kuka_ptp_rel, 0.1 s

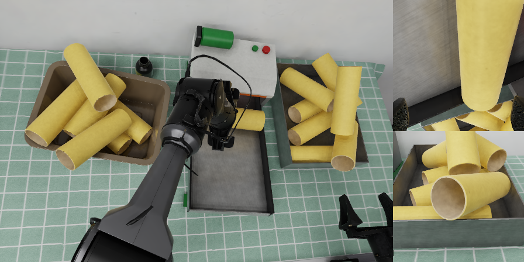R joints -8 -1 3 19 19 -21, 178 -296 145, 96 -4 -28, -3 -100 2, 100. L joints -27 110 -91 -28 56 -92, 371 15 155, 13 -48 -87, 96 -17 23, 74. Camera 156 206 733, 31 -19 -93, -7 -98 17

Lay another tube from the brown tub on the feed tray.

L: PTP_REL {A1 1.44, A2 -1.74, A3 -0.35, A4 1.71, A5 1.28, A6 2.86}
L: GRIP(74.3)
